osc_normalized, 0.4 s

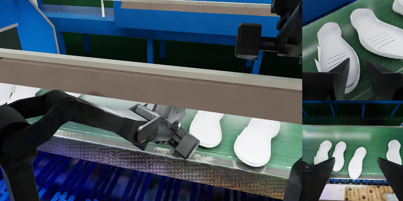R 355 -205 303, 76 2 -65, 2 -100 -1, 86. L 415 8 29, 80 -23 -56, -43 -87 -25, 30. Camera -194 -80 496, 83 22 -51, 26 -97 0

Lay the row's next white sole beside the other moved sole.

[0.000, 0.000, 0.000, 0.000, 0.000, 0.000, -1.00, -0.035, 0.021, 0.092, -0.129, -0.017, -0.013, 0.31]
